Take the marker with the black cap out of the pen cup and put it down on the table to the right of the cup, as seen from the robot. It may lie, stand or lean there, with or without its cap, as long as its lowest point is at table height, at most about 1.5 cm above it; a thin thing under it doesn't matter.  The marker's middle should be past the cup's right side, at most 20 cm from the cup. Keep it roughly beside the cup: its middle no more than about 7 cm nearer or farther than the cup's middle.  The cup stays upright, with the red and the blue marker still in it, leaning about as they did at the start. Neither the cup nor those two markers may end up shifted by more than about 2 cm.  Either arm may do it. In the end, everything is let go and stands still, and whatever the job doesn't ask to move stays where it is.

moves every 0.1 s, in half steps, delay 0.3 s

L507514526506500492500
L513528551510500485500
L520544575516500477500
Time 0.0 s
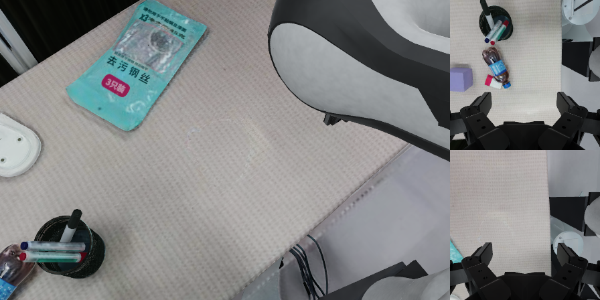C568 R527628321504600496557494418085e593539228 L425624249499600498555499417085e493540153

L521560586515502471500
L519566585514502470500
L519570585512504472500
L518568586512504472500
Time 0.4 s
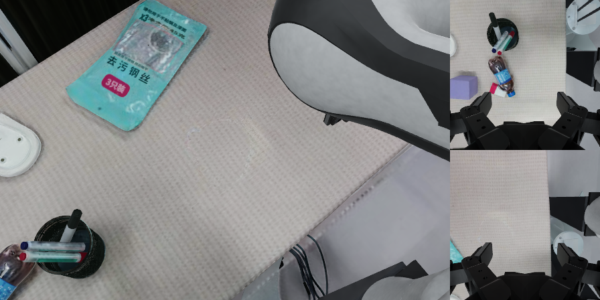C568 R527628321504600496557494418085e593539228 L428627257506600506556502417085e489538156

L518562583514504473500
L519564582514502473500
L519566579514502473500
L517564572513502474500
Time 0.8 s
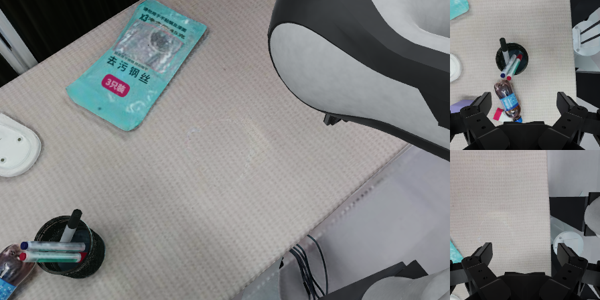C568 R527628321504600496557494418085e593539228 L432636268519597514555501417085e481534164

L509552556509502482500
L508548545507502485500
L507544539508502486500
L509540533507502488500
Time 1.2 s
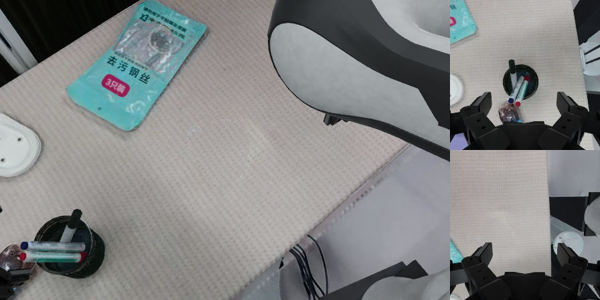C568 R527628321504600496557494418085e593539228 L436644278531593521555500417085e474532173

L506538528506502489500
L504536524505502491500
L501532524506502492500
L501530521505502494500
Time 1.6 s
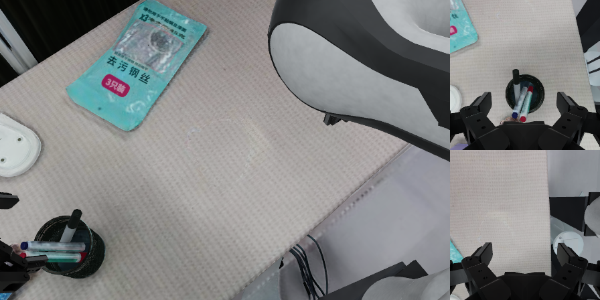C568 R527628321504600496557494418085e593539228 L439648281537590524555499417085e470532179

L501530521505502494500
L501528521504502495500
L499528520504502495500
L498524516
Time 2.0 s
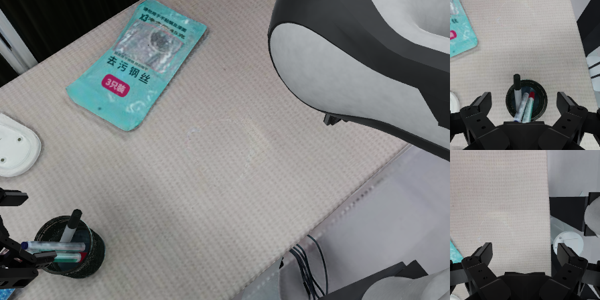C568 R527628321504600496557494418085e593539228 L440651283540588526555500416085e468532182

L494520513
L494516511
L494514511
L494512511
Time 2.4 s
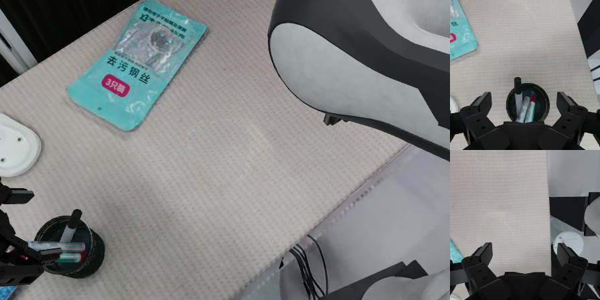C568 R527628321504600496557494418085e593539228 L441653284542587527555499416085e467532184

L494512511
L495512509
L497512508
L499508504
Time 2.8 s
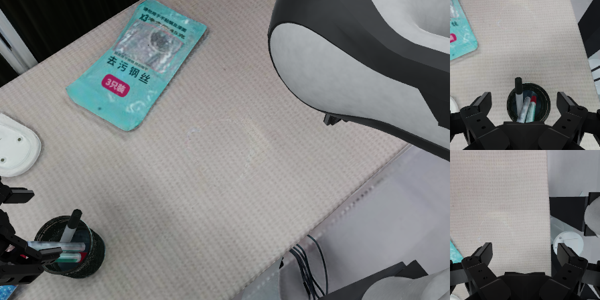C568 R527628321504600496557494418085e593539228 L440653285542587527555500416085e467532186

hold
hold
L501494498
L501494498
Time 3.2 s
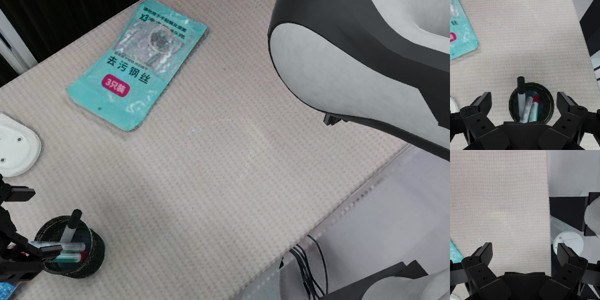C568 R527628321504600496557494418085e593539228 L440655286542587527554499416085e466532188

L502496497
L501496496
L502496497
L502496497
L502496497
L502496497
L502496497
L502496497
L502496497
L502496497
L502496497
L502498497
L502500494
L502500494
L502502494
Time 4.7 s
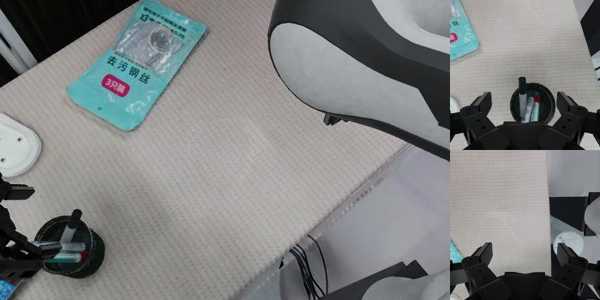C568 R527628321504600496557494418085e593539228 L440654286542587527554500416085e466532188

L502502494
hold
hold
hold
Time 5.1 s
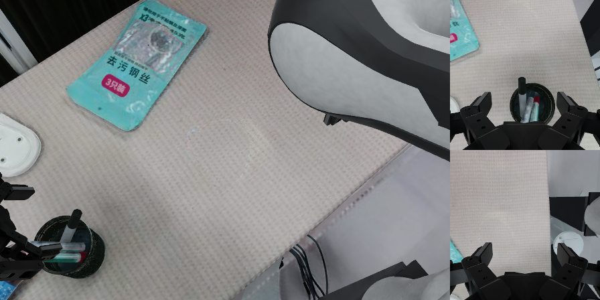C568 R527628321504600496557494418085e593539228 L440654286542587527554500416085e466532187

hold
hold
L505520509500498500484
L511536519500498500484
L512538520499500502484
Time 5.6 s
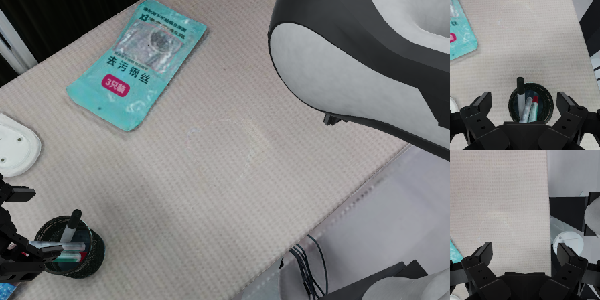C568 R527628321504600496557494418085e593539228 L440654286542586527554500416085e466532187

L513550523498502503482
L513556526498502503484
L510558526498502503484
L508556525
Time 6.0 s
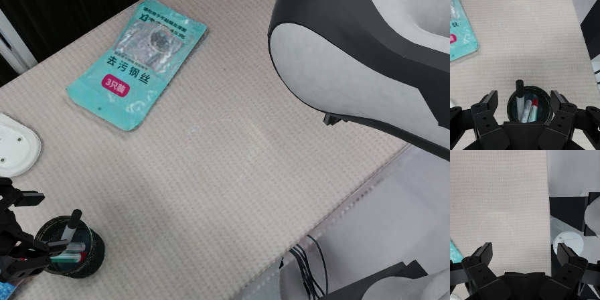C568 R527628321504600496557494418085e593539228 L442656286543586528556500417069e466532188

L504548521
L503542522498502503491
L503538522499502504491
L501538524499502504491
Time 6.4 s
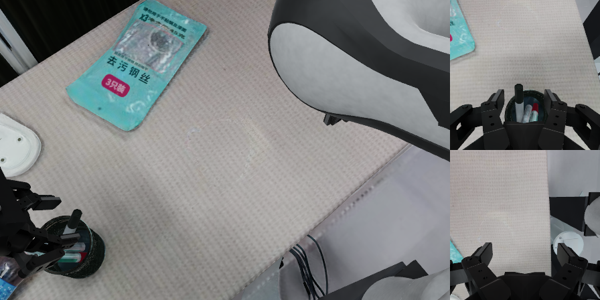C568 R527628321504600496557494418085e593539228 L444661288543586528556499417053e466532192

L504540524
L503540522
L501536521
L498530519
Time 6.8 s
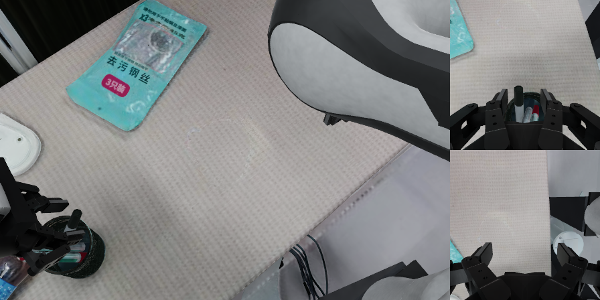C568 R527628321504600496557494418085e593539228 L445663288543586529556500417044e465533194

L495526519
L495524519
L498520519
L498516516
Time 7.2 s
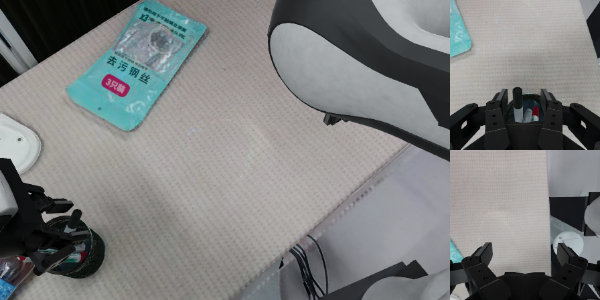C568 R527628321504600496557494418085e593539228 L446665289542586528556500417044e465533196

L497510513
L497504508
hold
L500496497
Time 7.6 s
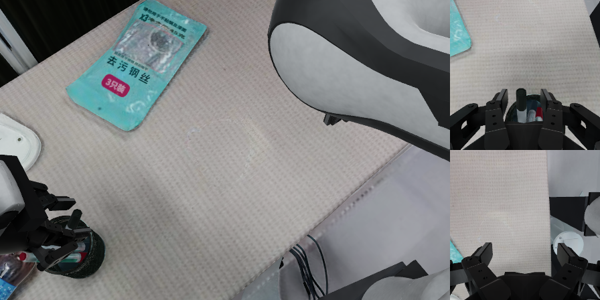C568 R527628321504600496557494418085e593539228 L446667291542587527555500417044e464533199

L501494496
L501494496
L501494496
L501494496
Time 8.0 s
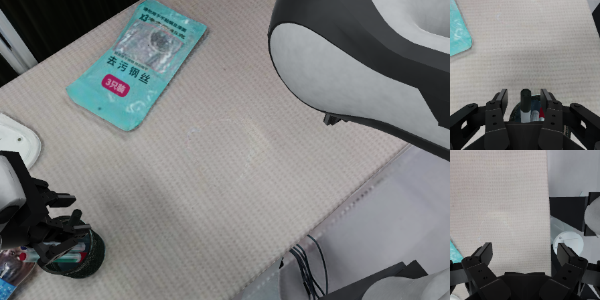C568 R527628321504600496557494418085e593539228 L445668292542587527555500417044e464534201

L501494496
L501494496
L501494496
L501494496
L501494496
L501494496
L501496493
L501498493
L502500491
L502502494
L501502496
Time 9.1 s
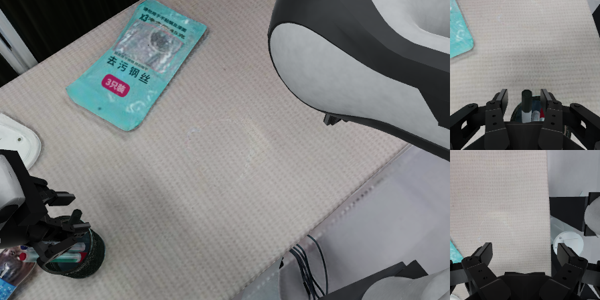C568 R527628321504600496557494418085e593539228 L445667292541587528555500417044e464534200

hold
hold
hold
hold
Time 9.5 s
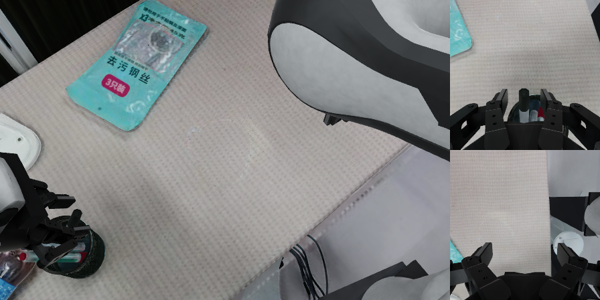C568 R527628321504600496557494418085e593539228 L445667291542587527555500417044e464534200

L500500500500500500460
L500500500500500500460
L500500500500500500460
L500500500500500500471
L500500500500500500485
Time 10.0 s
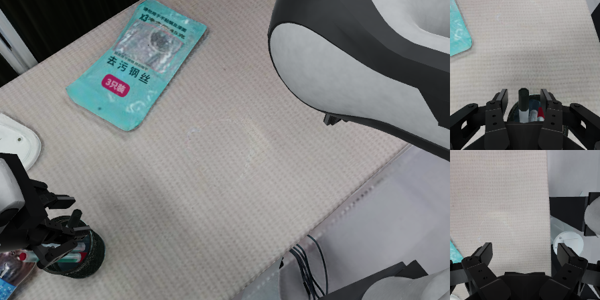C568 R527628321504600496557494418085e593539228 L445667291542587527555500417029e464534200

L500500500500500500485
L500500500500500500485
hold
hold
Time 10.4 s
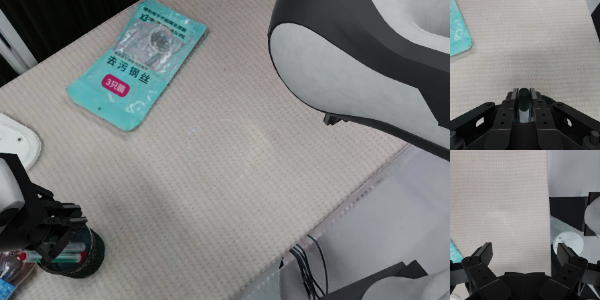C568 R527628321504600496557494418085e593539228 L445667291542587528555500417015e464533199

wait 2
L502486501
L502472501
L508448506
L514428508
L526404513
L538386520
L549368529
L554358535
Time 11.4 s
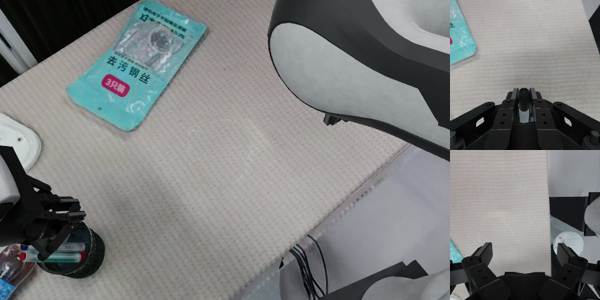C568 R527628321504600496557494418085e593539228 L447660292542586529555501416015e466532194

L539396528
L519440518
L505482507493498502490
L498506503492498501490
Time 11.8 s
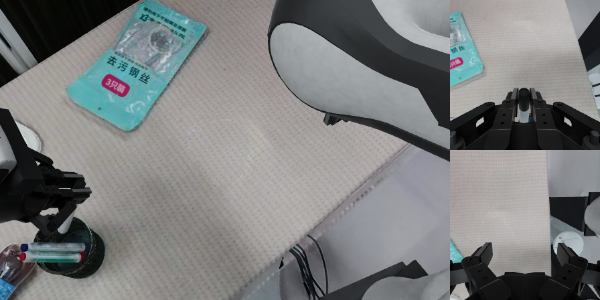C568 R527628321504600496557494418085e593539228 L454640296543585530555502416015e470531183

L496510502490498503490
L496510502490498503490
L496510505493500502490
L497506508
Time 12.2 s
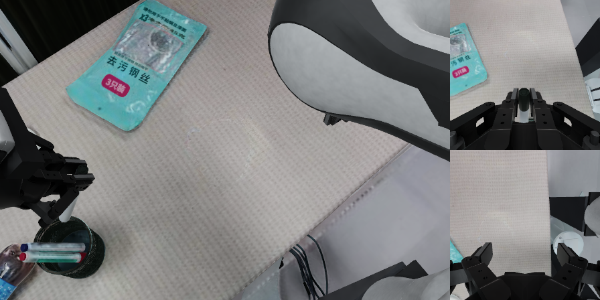C568 R527628321504600496557494418085e593539228 L455637297543585530555502417015e471532179

L497504510
L498502512
L500500510
L501500506
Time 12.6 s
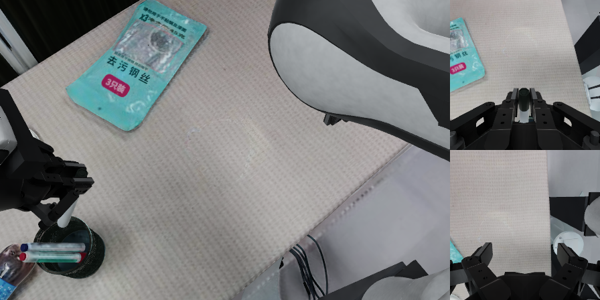C568 R527628321504600496557494418085e593539228 L455638296542586528555500417015e471531180

hold
hold
hold
hold
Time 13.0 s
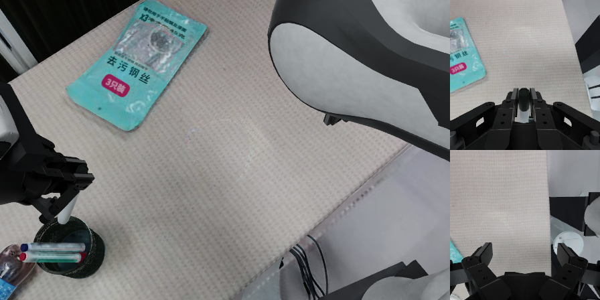C568 R527628321504600496557494418085e593539228 L455638298542587527555500417015e471531182

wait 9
L515498497501512511490
L528500497500524523490
L547502499501532531490
L562502503501536537490
L576510504503536538490
